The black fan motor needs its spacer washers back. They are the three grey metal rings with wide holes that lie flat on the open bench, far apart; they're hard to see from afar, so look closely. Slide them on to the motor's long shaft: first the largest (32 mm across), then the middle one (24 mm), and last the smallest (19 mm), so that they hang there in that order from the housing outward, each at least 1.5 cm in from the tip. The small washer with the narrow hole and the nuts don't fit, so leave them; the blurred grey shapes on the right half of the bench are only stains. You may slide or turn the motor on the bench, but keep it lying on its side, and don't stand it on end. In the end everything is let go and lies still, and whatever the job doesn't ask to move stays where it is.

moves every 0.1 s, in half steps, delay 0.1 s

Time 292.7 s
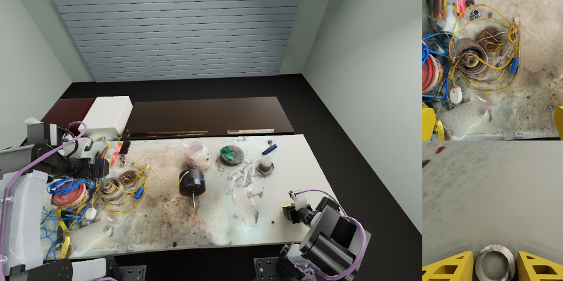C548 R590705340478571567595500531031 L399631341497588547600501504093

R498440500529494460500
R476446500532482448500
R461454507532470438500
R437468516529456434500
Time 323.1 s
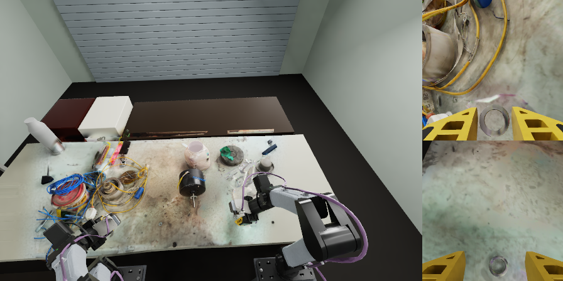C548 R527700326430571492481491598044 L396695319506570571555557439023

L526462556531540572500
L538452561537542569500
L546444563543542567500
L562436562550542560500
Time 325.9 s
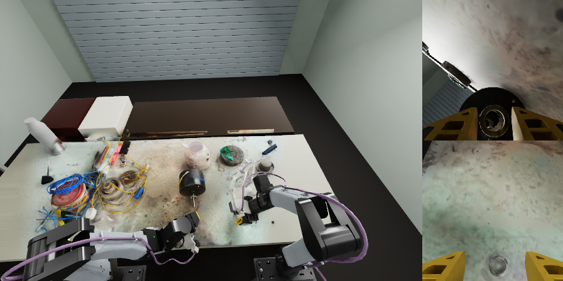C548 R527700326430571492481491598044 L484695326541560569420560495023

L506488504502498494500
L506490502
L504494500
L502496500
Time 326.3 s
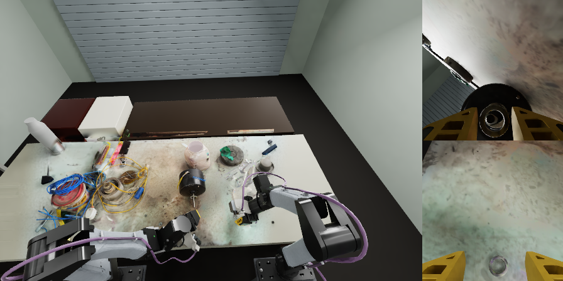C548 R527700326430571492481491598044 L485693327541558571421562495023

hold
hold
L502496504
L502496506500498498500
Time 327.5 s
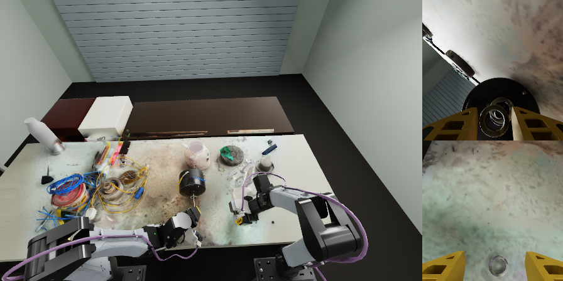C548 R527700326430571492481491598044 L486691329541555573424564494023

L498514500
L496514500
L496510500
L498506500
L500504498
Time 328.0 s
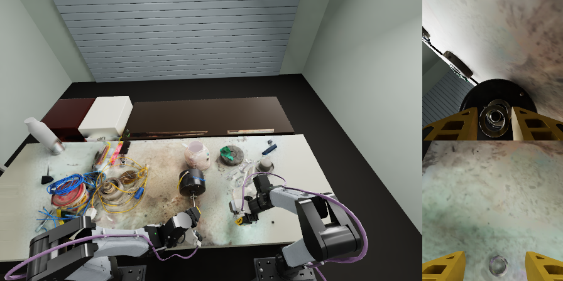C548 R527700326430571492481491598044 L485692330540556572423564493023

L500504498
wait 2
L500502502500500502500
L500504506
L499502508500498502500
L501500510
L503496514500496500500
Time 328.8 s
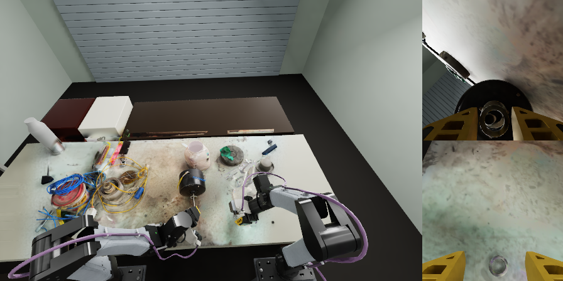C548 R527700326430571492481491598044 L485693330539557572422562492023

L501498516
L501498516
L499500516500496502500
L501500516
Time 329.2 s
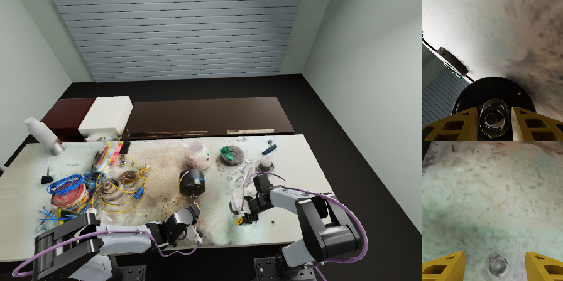C548 R527700326430571492481491598044 L485693333537557574423563490023

L503500514500496502500
L501502514
L499502514500496502500
L497502516
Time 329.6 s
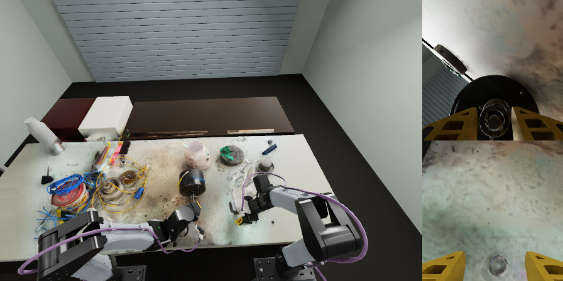C548 R527700326430571492481491598044 L485693336535557574423563488023

L499502516500496502500
L499500518500496500500
L501500514
L499500512500496500500
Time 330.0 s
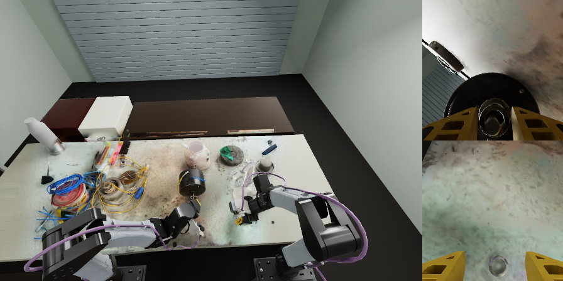C548 R527700326430571492481491598044 L484694338533557575423562487023

L501500510
L502500506
L500500504
hold
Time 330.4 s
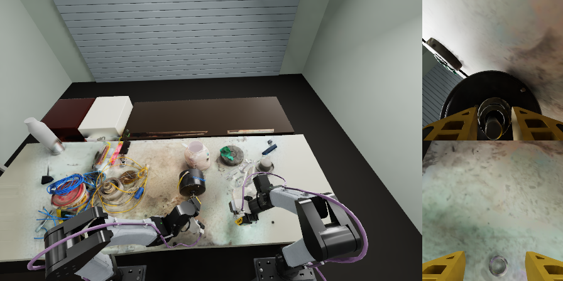C548 R527700326430571492481491598044 L484694340532557576423563485023

hold
L500500500500500500514
L502500500500500500514
L500500500500500500508
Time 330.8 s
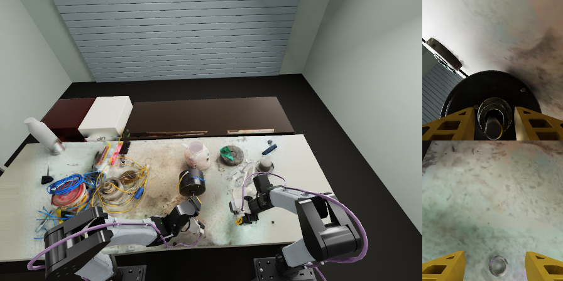C548 R527700326430571492481491598044 L484694340532557576423563485032

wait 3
L497492492500502498500
L493484481502504496500
L482468465505506492500
L472452448509508487500
L450444444511506483500
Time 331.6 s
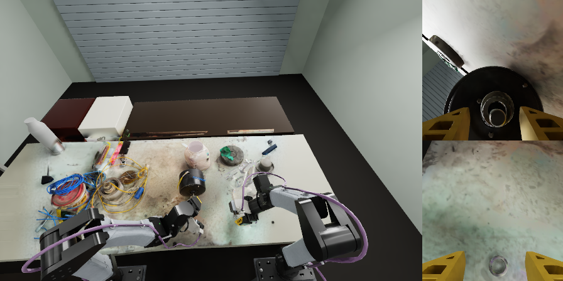C548 R527700326430571492481491598044 L483691339534555576425565487036

L440448446511504481500
L439458456511502483500
R502502502 L430468469511496483500
R504504502 L421476481511490483500
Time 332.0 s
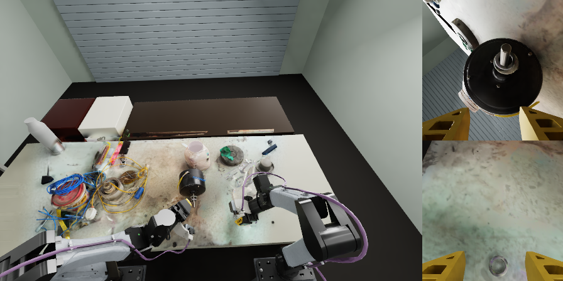C548 R527700326430571492481491598044 L475680332541544580434575494036

R504506504500498498500 L419482486511488483500
R504508506498498498500 L414484500511480485500
R503510508 L413486510511476487500
R504510506498498498500 L423494513507478490500
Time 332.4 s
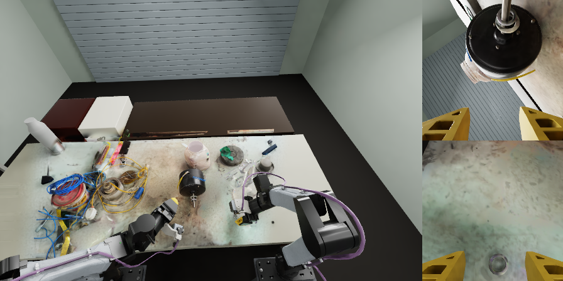C548 R527701327430571491481493598044 L464673332539532586444582495036

R504510504496498498500 L421500517506474494500
R502510504496498498500 L420502521504472496500
R502510504 L427508517502474498500
R502510502496500498500 L433508515502476498500
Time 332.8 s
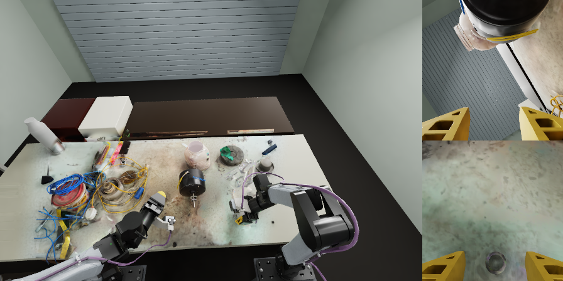C548 R527703328430571490481496598044 L452669337527525593450586492036

R502508502 L441510510500480500500
R502508502498498498500 L447512508500482500500
R502506504 L460512503500486500500
R502506504498498498500 L468512500498490502500
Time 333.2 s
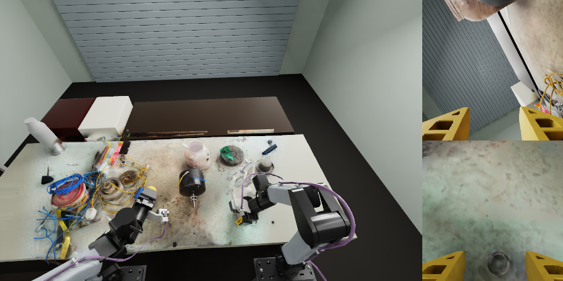C548 R527704327431571488481498598044 L443667341515522596453588487036

R502504504 L472510498498490500500
R502504502 L472510498500492500500
R502504500 L476510498498492500500
R502506498 L476510498498492500500
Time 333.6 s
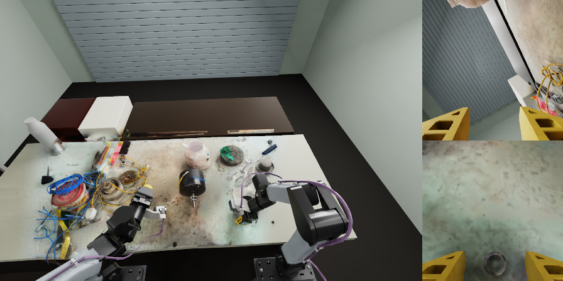C548 R527705328431571488481499598044 L439666342510521597455588485036

R502504498498498498500 L484510497
R502506500 L484508497498496500500
R502506500 L482506497500494500500
R502504498 L486506497
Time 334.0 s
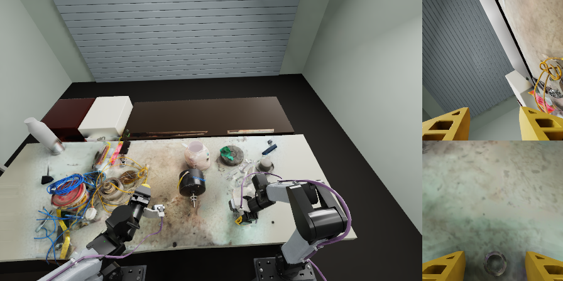C548 R527705328431571487481500598044 L436666343507521597455588484036

L492506493
L494506494
L494506494
L494508494
L494506494
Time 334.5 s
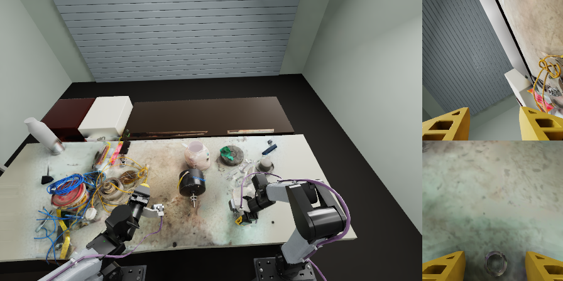C548 R527706328431571487481500598044 L436666343506521598455588483036

L494508494
L496510494
L496514496
L496512498
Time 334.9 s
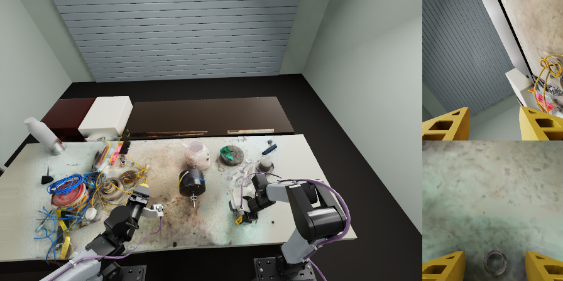C548 R528706328431572487480499598044 L435666343506520598456588484036

L498508498
L498504500
hold
hold
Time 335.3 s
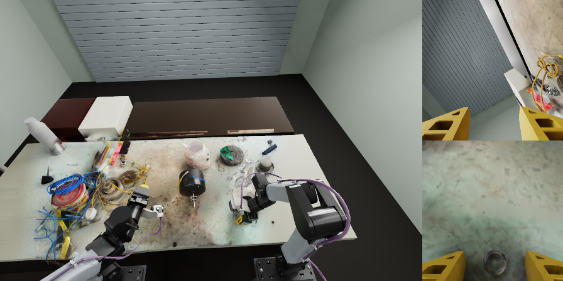C548 R528706328431572487480499598044 L435667342506521598455588484036

hold
R500502498496502500500
R500504498
R500504498496500500470
R500504500498500500470
R500504498498500500484
R500504496
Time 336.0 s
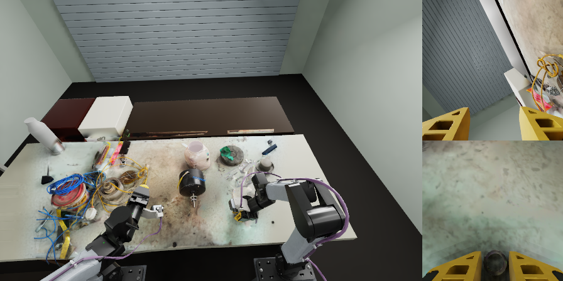C548 R527706328431571486480500598017 L435667342506521598455588484036

R500504496
R500504496
R500490498508500501507
R500476498516500501500
R502456504534498502500
R499438512550496503500
R492434522568490499500
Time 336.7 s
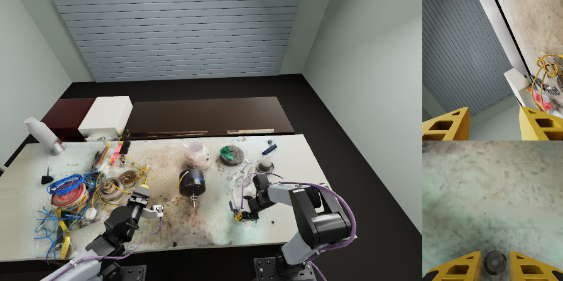C548 R528704328432572489480496598017 L435667342506521598455588484036

R486440529581484494500
R474452530587476488500
R464458534589474486500
R455460537591472486500
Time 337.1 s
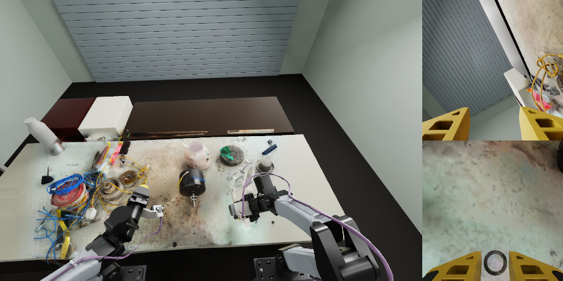C548 R526694329434574510471462588017 L435667342506521598455588483036

R449456539593474488500
R441446542595476491500
R435438544597478495500
R427428543600482499500
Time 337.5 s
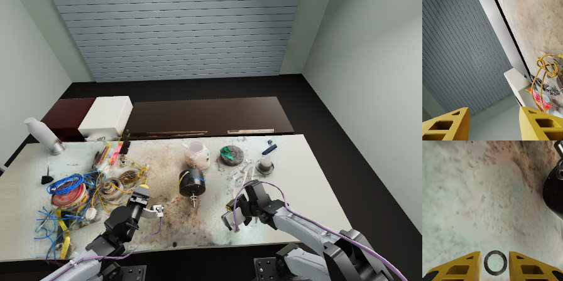C548 R520693329437574523454440566017 L435667342506521598455588483036

R421420541602484503500
R411408534604488507500
R404396529603492511500
R397408509597496513500
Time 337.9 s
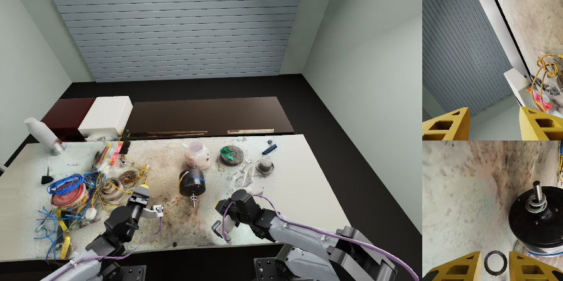C548 R507688329435563542441423524017 L435667342506521598455588483036

R396420491589498514500
R404462495568502507500
R413492508550506503500
R437500536528512504500
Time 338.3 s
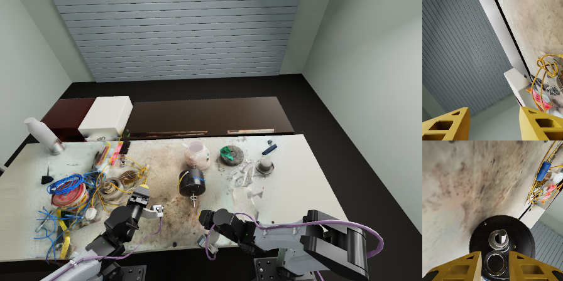C548 R492691323435555552432427492017 L435667342506521598455588483036

R446484550513512511500
R454458551509512521500
R463456544507508521500
R472458526507504519500
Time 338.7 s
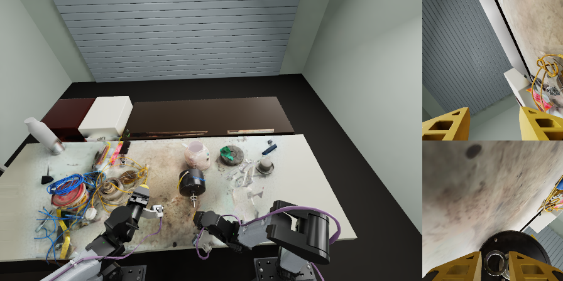C548 R487698327441558556426433492017 L435667342506521598455588483036

R477458518509502519500
R475458512509502519500
R475458512509502519500
R475456512509502519500
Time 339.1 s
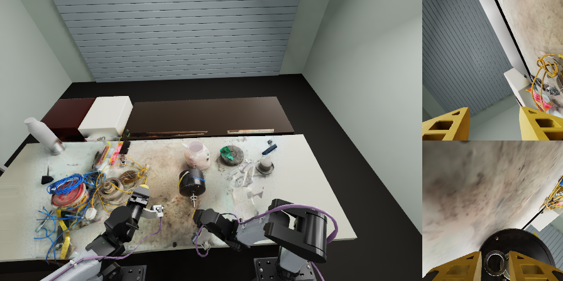C548 R487698328442558557426433493017 L435667342506521598455588483036

R475456512509502521500
R475456510509502519500
R479462509507500517500
R485470507505500514500
